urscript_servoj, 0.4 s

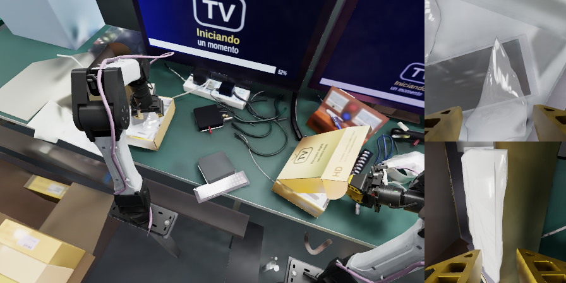R joints -31 111 62 -64 -55 -28, 287 -295 78, 23 82 -53, -14 -51 -85, 27. L joints 23 107 77 -55 -1 -4, 330 421 75, 8 4 -100, 45 -90 0, 58. Camera -123 -3 750, 52 20 -83, 35 -94 0
servoj([-0.5401, 1.9375, 1.0846, -1.1255, -0.9554, -0.4820]) # right
rq_move(181) # right
servoj([0.3959, 1.8627, 1.3369, -0.9556, -0.0088, -0.0628]) # left
rq_move(98) # left

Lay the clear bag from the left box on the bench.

servoj([-0.5189, 1.9304, 1.0546, -1.0873, -0.9904, -0.4488]) # right
rq_move(185) # right
servoj([0.3952, 1.9049, 1.3373, -0.9415, -0.0098, -0.0633]) # left
rq_move(97) # left
